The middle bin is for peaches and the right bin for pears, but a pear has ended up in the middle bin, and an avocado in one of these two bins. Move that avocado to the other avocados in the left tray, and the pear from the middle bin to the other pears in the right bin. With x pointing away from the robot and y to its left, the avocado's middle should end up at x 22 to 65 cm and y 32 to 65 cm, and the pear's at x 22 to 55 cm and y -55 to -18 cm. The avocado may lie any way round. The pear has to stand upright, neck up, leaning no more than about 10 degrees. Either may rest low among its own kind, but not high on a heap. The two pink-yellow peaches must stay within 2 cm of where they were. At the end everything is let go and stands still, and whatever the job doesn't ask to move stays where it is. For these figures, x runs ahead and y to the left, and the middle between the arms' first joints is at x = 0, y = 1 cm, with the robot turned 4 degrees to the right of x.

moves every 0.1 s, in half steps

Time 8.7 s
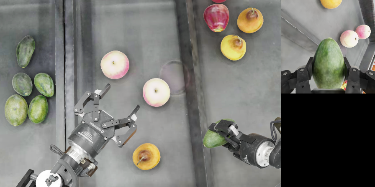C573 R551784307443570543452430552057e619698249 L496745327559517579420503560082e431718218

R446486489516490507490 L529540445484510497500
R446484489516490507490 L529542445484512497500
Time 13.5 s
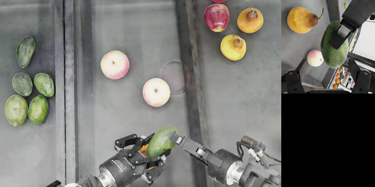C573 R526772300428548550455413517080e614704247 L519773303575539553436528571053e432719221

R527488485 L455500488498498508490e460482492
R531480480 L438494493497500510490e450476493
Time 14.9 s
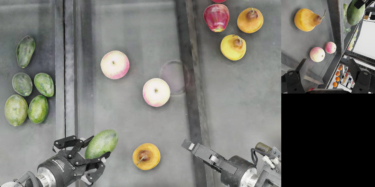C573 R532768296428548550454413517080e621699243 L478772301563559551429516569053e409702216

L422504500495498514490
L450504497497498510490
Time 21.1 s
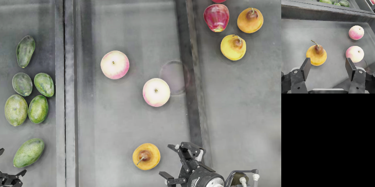C573 R517777288440561552535461585070e604716228 L422791294540579546425500566080e398686227

R480512493473522515500 L500502496
R478512493473522517500 L500502496
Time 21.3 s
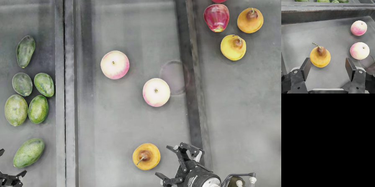C573 R515778287441563551543472586070e601718226 L422791293540579546425501566080e398686227

R480512495473522517500
R482514495473522517500
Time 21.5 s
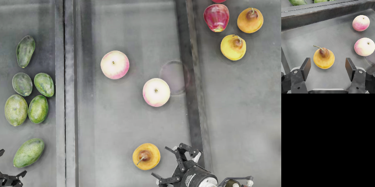C573 R513779287441564550550480584070e599719225 L422791293541579546425501566080e398686227

R482514497473522517500
R484516497481516511500
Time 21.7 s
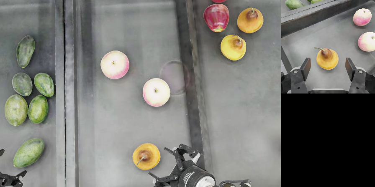C573 R512781287442566548558492581070e595720223 L422791293540579546425501566080e398686227

R486514501490508505500
R490514503494504504500e493502516
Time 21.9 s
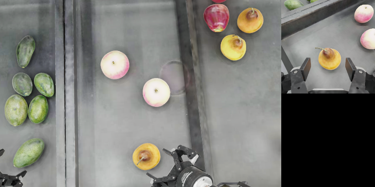C573 R510782286442566547560496580070e593720223 L422791293540579546425501566080e398686227

R490512507496504504500e497500520 Le499494512
R493510510496504504500 Le499494512
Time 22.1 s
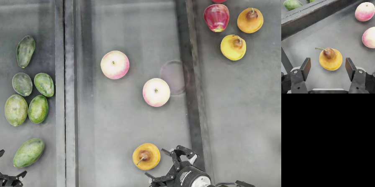C573 R510784287442567547561498579070e593721225 L422791293540579546424501565080e398686228

R494510508496504504500
R492506506
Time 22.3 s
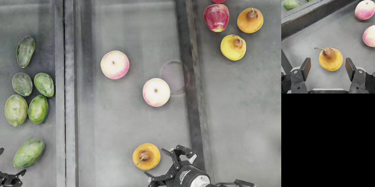C573 R510785287442567547562500578070e592721225 L422791294540579546425500566080e398685228

R494502504 L500504494
R496498504e501498510 L500502496
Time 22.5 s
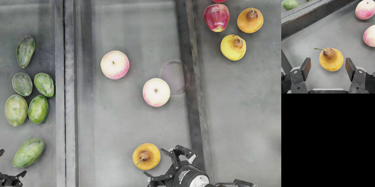C573 R509785287442567546563500578070e592721226 L422791293540579546425501566080e398685228

R496498504e503498510
R500498506
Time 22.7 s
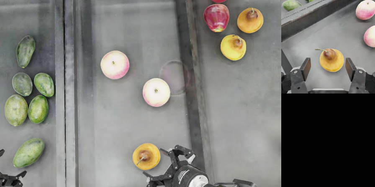C573 R509785287442567547563500578070e592721226 L422791293540579546425501566080e398685229

R500498504
hold
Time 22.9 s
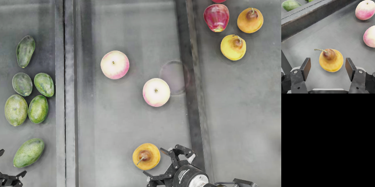C573 R509785288442567547563500578070e592721226 L422791293540579546425501566080e398685229

hold
hold
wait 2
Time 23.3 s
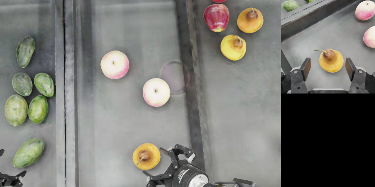C573 R509785288442566547563500578070e592721227 L422791293540579546425500566080e398685229

hold
R489516509498502500500
R479526517
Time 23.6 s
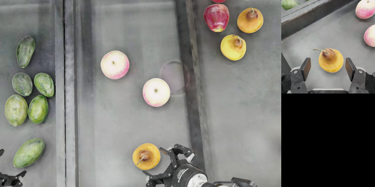C573 R508788289442567546563500578070e591721228 L422791293540579546425500566080e398685229

R477518515
R479514513
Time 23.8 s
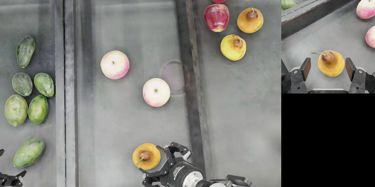C573 R506789290442567547563501577070e588721229 L422791293540579546425500566080e398685229

R483516511e488498529
R484512509e492496532
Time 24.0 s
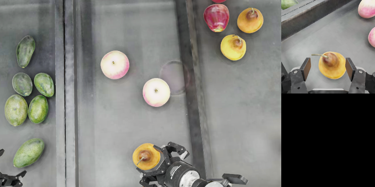C573 R504791291442567546563501577070e587721232 L422791293540579546425500566080e398685229

R491506512
R491504510
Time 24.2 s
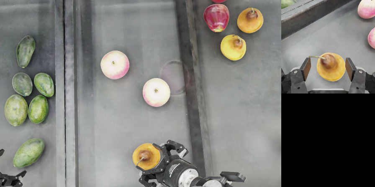C573 R504792292442567547563501577070e586721234 L422791293540579546425500566080e398685229

R490508505498500502500
R488508505
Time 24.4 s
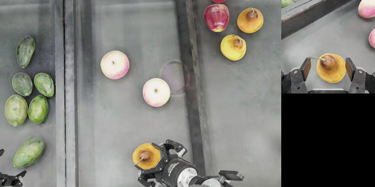C573 R503793292442567546563501577070e585721235 L422791293540579546425500566080e398685229

R488508507
R488506507e495496524
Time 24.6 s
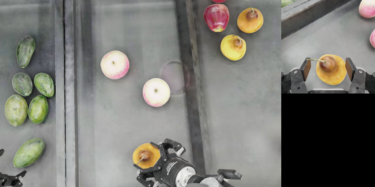C573 R502794293442567546563502577070e584721236 L422791293540579546425500566080e398685229

R492502504500500502460e501496520
R500498506502498500460
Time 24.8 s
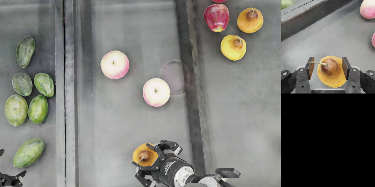C573 R501794293441567546563502577048e584720238 L422791293540579546425500566080e398685229

R502500502500500500460
R500502498500500500461
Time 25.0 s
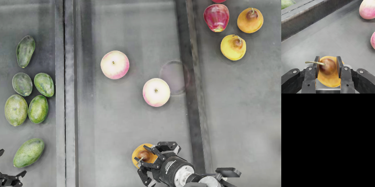C573 R501794294441566546563502577035e584720238 L422791293540579546425500566080e398685229

R500502498500500500464
R500502498500500500465
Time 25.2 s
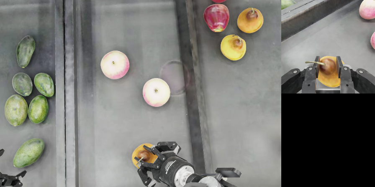C573 R501794294441566546563502577035e584720238 L422791293540579546425500566080e398685229

R500502498500500498465
hold
hold
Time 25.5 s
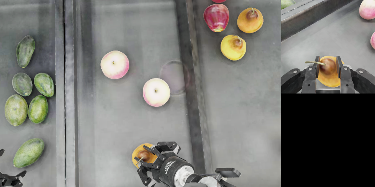C573 R501794294441566546563502577035e584720238 L422791293540579546425500566080e398685229

hold
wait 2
R510456493
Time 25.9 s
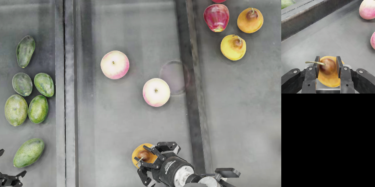C573 R501794294442567547563501577035e584720238 L422791293540579546425500566080e398685229

R521412489
R546400500
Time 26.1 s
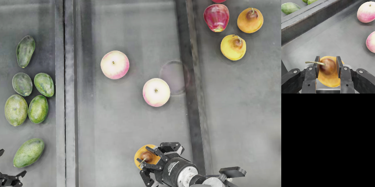C573 R503786292442568545563501578035e589720236 L422791293540579546425500566080e398685229

R572416506502502502490
R582448508
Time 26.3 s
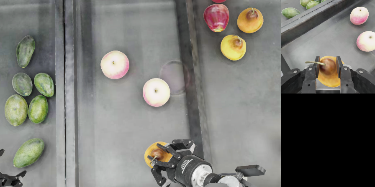C573 R510777292442567546564502577035e598718234 L422791293540579546425500566080e398685229

R574470508502502502490
R574480508e566466499
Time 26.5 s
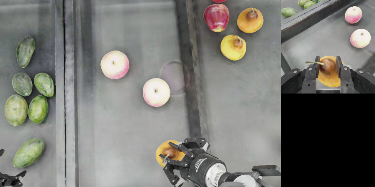C573 R519774292442567546564502577035e605715233 L422791293540579546425500566080e398685229

R546486504e544474506
R550490511
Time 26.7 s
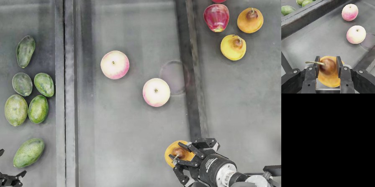C573 R524773293442567546564502577035e610712233 L422791293540579546425500566080e398685229

R558486511
R575490512502502500490
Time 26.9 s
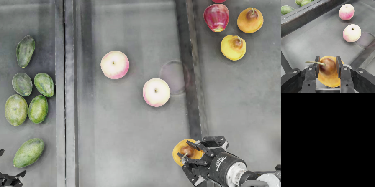C573 R528772293442567547564502577035e613710233 L422791293540579546425500566080e398685229

R548494506
R546498506
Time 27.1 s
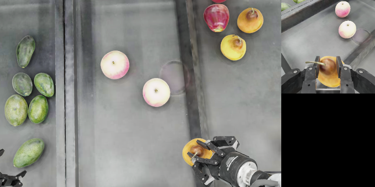C573 R535772294443567547565502576035e618707231 L422791293540579546425500566080e398685229

R556494507
R578500510500502498490
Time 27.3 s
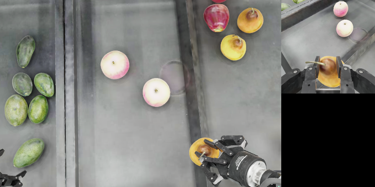C573 R541772294442567547565502576035e621704231 L422791293540579546425500566080e398685229

R550500507
R546504508
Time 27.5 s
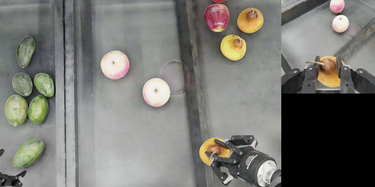C573 R546773294443567547565502576035e623702230 L422791293540579546425500566080e398685229

R556508509502502502490
R578514510
